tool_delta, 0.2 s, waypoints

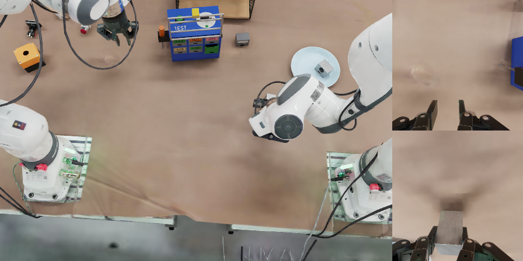R 262 1015 470, 7 82 57, -98 -5 19, 35. L -252 918 655, 0 100 0, 100 0 10, 29. Camera 1061, 0 94 34, 100 0 0

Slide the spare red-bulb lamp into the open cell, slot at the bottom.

R485518485510508538465 L500500500500500500501
